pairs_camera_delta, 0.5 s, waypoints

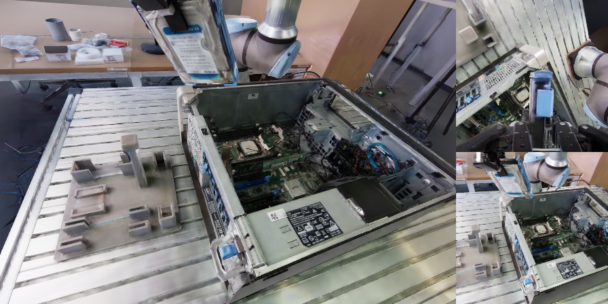R -64 -185 260, 23 35 91, 19 -93 31, 26. Camera 416, 12 -69 -72

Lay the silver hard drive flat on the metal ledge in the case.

position x=+154 y=+67 z=+126 rotation rx=+18.3 ry=+31.7 rz=+12.0 grip=-26
